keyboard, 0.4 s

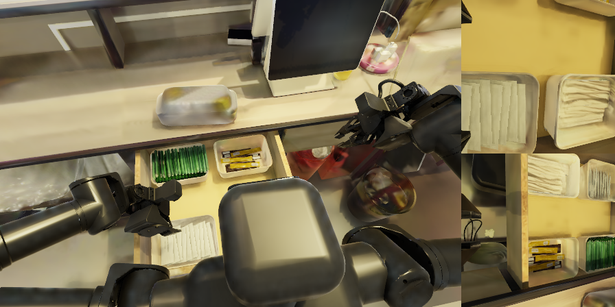R 337 627 409, -53 85 0, -13 -9 99, 23. L -169 820 231, 53 85 2, 17 -8 -98, 105. Camera 745, 0 87 50, 100 0 0

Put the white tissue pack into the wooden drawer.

R> d2 s1
